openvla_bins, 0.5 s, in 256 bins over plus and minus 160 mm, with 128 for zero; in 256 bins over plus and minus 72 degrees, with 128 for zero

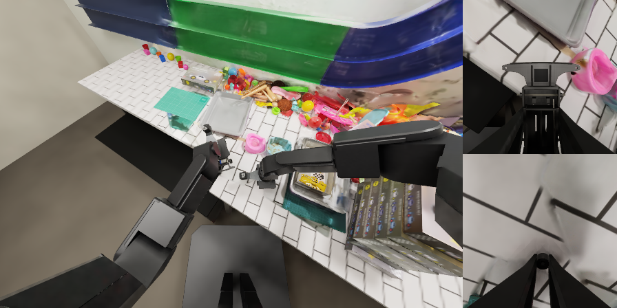R 137 130 656, 0 50 87, -2 -87 50, 13. L -43 -14 635, 23 -5 97, 92 -31 -24, 35. Base. Camera 645, 0 -50 -87

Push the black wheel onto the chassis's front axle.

143 105 99 128 138 139 0 128 128 128 128 128 128 0 128 128 128
